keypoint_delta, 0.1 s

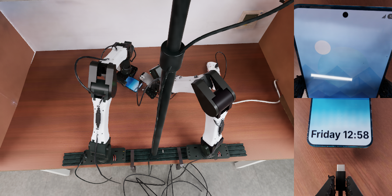R -16 815 522, -53 78 34, 55 1 83, 9. L -124 817 594, 0 100 -2, 56 2 83, 76. Camera 881, -1 87 50, 100 1 0

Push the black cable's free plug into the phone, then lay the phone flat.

R496501502504498510494498494 L500500500493500490507501510
